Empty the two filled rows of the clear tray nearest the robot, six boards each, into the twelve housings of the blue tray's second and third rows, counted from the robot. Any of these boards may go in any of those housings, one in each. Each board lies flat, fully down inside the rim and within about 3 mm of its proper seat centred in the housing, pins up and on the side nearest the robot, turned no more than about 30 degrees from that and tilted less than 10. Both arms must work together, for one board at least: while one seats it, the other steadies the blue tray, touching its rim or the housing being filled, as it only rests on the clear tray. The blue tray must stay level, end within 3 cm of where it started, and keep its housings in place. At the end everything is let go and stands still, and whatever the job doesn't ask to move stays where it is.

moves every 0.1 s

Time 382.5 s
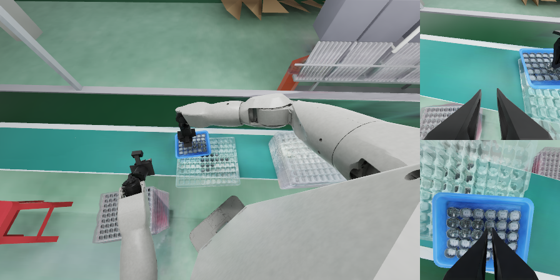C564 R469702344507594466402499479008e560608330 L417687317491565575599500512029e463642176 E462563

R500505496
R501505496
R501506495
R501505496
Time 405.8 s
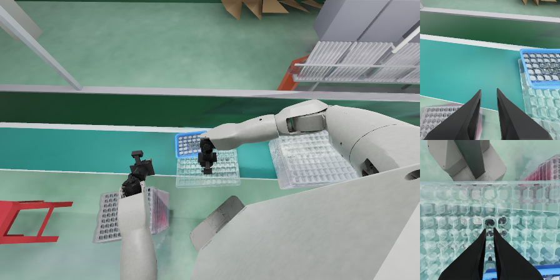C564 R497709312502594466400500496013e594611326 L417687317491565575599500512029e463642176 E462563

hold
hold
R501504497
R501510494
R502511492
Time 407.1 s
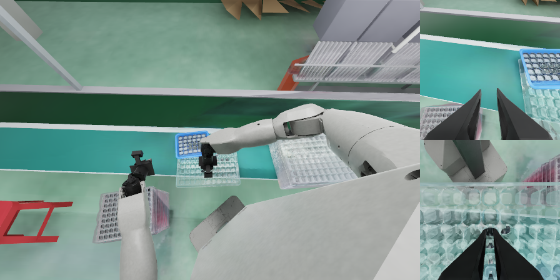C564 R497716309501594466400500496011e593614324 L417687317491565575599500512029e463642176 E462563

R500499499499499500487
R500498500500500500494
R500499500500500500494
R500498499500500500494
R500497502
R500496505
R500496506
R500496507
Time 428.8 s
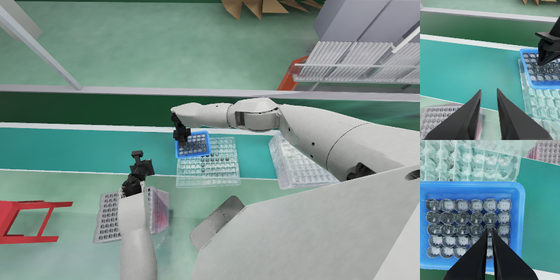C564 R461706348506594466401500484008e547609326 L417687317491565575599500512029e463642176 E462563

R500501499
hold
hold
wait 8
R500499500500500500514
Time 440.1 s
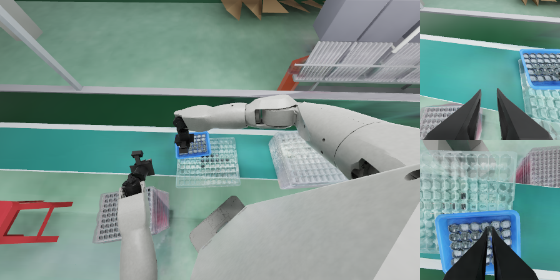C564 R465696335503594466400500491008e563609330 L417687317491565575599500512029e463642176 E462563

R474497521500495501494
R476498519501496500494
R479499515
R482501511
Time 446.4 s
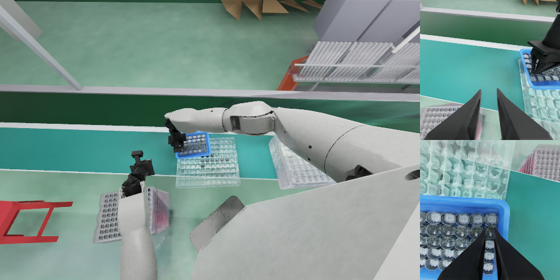C564 R455706339508594466402501480014e545610324 L417687317491565575599500512029e463642176 E462563

R512485496501503500500
R525489489501505500500
R530495489500504500500
R535502488499505499500
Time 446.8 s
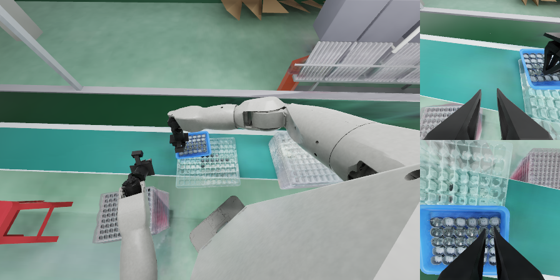C564 R461700337504594467401499486014e556609328 L417687317491565575599500512029e463642176 E462563

R537503483499505499500
R530501483499504500500
R530501485500504500500
R532500484500505500500
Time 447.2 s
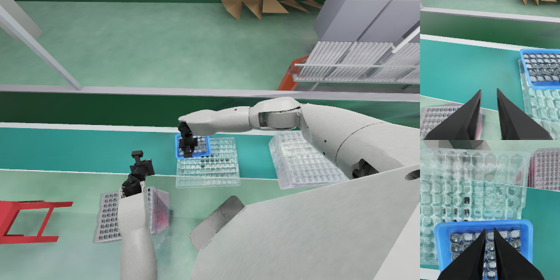C564 R473701329503594466400500491014e570611329 L417687317491565575599500512029e463642176 E462563

R530499486500504499500
R533503486500504499500
R530504485500504500500
R527503485500504500500
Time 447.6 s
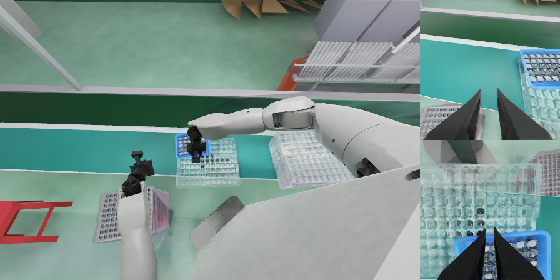C564 R482702324501594466400499496014e582610329 L417687317491565575599500512029e463642176 E462563

R521507489500504499500
R514509491500504499500
R510509492500503499500
R507506493500502500500
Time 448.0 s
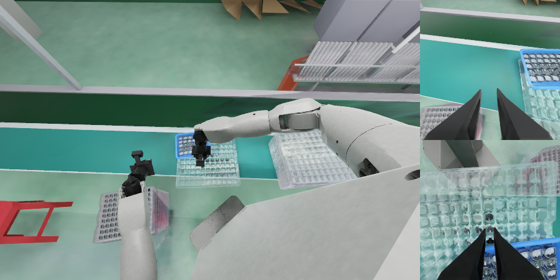C564 R488706320500594466400500502014e588611328 L417687317491565575599500512029e463642176 E462563

R504505494
R503506497
R502506498
R500506497
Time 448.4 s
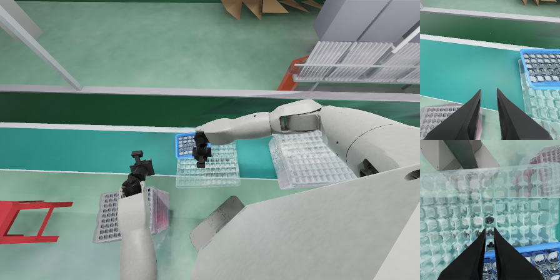C564 R489707319499594466400499503014e588612327 L417687317491565575599500512029e463642176 E462563

R500504498
R500504497
R499504496
R500503498
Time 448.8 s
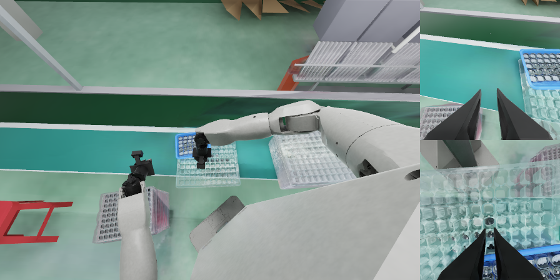C564 R489709318499594466400500503014e588612326 L417687317491565575599500512029e463642176 E462563

R501501498
R500500499
hold
R500505497500501500500
R500510495500502500500
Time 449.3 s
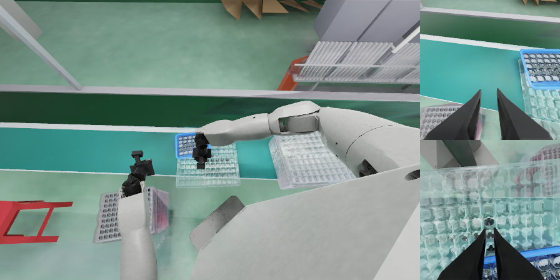C564 R489710318498594466400499504014e588613326 L417687317491565575599500512029e463642176 E462563

R501510494
R501508494
R500506495
R499503497
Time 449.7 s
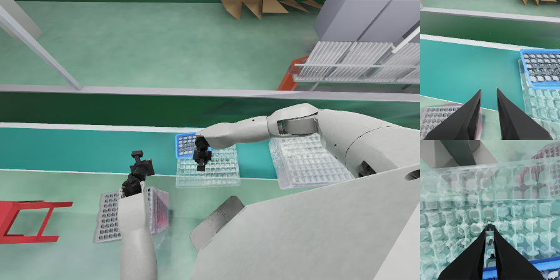C564 R489713316498594466400500505014e587614324 L417687317491565575599500512029e463642176 E462563

R500503497
R500504495
R501505496
R501505496
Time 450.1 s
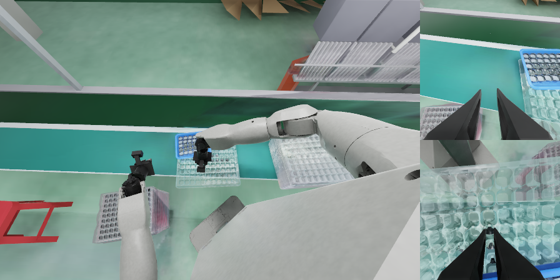C564 R489715315498594466400499505014e587615324 L417687317491565575599500512029e463642176 E462563

R500503498
R500502498
R500501498
hold
R500501498
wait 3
R500500499500500500486
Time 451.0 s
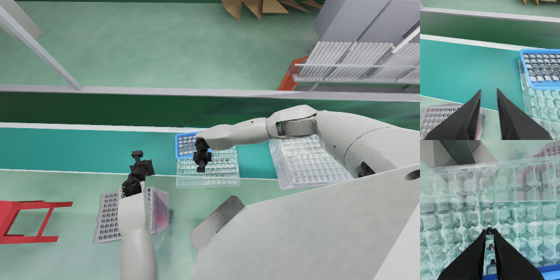C564 R489716315498594466400500505011e587615324 L417687317491565575599500512029e463642176 E462563

R500501499500500500486
R501500498500500499494
R501499498500500500494
R501499498500500500494
R501497502
R501495505
R500495507
R500495508
R499490508
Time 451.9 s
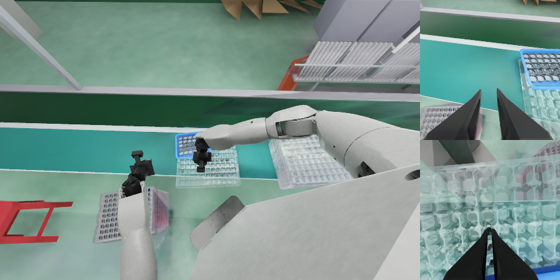C564 R489716315498594466400500505008e586615324 L417687317491565575599500512029e463642176 E462563

R499486508
R498479507
R499474508
R498468508
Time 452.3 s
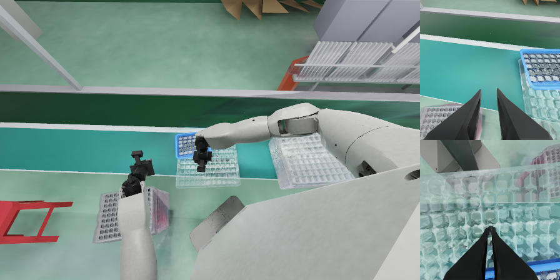C564 R490711315499594465400501504008e588614325 L417687317491565575599500512029e463642176 E462563

R498464509501499500494
R489460515501498501494
R480458520500498502494
R472469527500498502494
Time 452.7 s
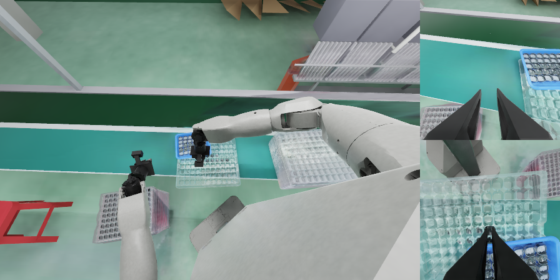C564 R486699320500594465400501502008e587610329 L417687317491565575599500512029e463642176 E462563

R469481531
R472490526501499501494
R473491523
R472492526500498500494
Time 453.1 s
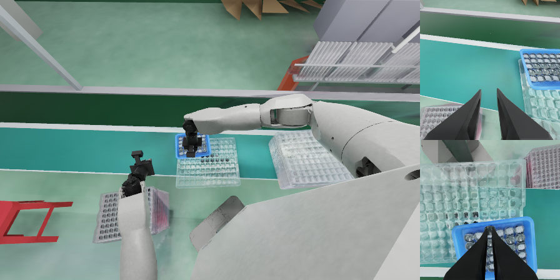C564 R476696330500594466400500500008e577609331 L417687317491565575599500512029e463642176 E462563

R474493524
R471492524500498501494
R469491526
R471491525
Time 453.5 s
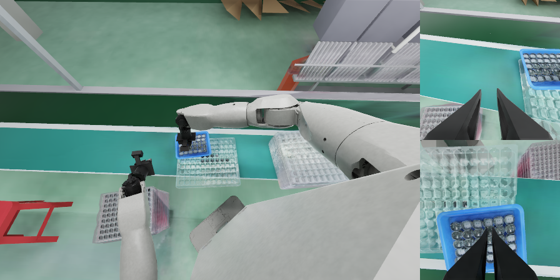C564 R468697337502594466400501497008e566609330 L417687317491565575599500512029e463642176 E462563

R471491524500498501494
R473493524
R475493521
R478494516501499501494
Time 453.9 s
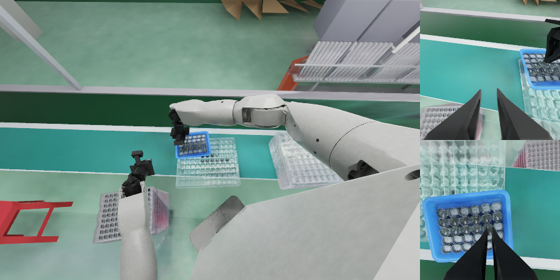C564 R459697346502594466400501495008e553607329 L417687317491565575599500512029e463642176 E462563

R482497513
R485498512
R489497509
R494498504
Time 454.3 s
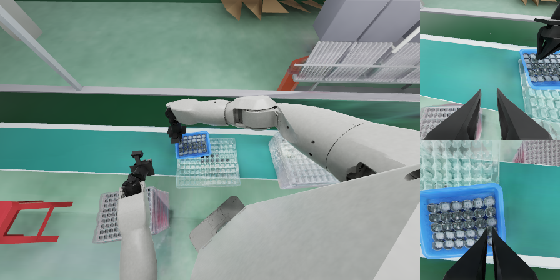C564 R454699349502594466400501495008e545607327 L417687317491565575599500512029e463642176 E462563

R497500501
R500502500
R500501500
R499499500
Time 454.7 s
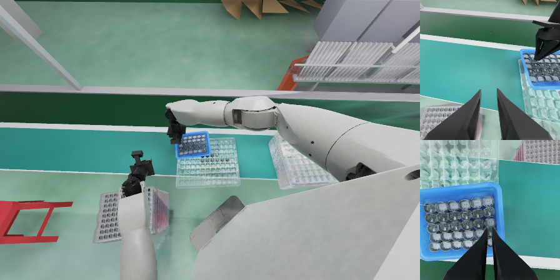C564 R454700349502594466400500495008e545607327 L417687317491565575599500512029e463642176 E462563

R499500500
R499500500
R498498500
R499496501
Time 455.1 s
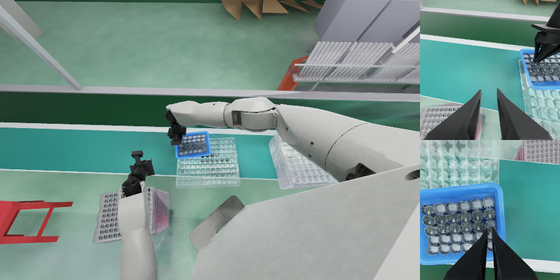C564 R454701348502594466400501495008e544608326 L417687317491565575599500512029e463642176 E462563

R499495502
R498495503
R499495503
R499495503
R499496503
R499497502
R499497501
R500498501
hold
hold
R500498501
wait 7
R500501498500497500494
R499504496500494500494
R498503496500494500494
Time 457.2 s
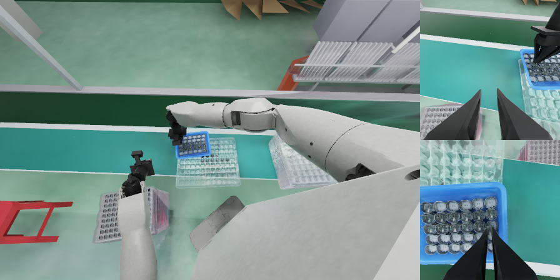C564 R455703348504594466401501490008e543608325 L417687317491565575599500512029e463642176 E462563

R497503495500497500494
R498502496
R500503498
R501502499
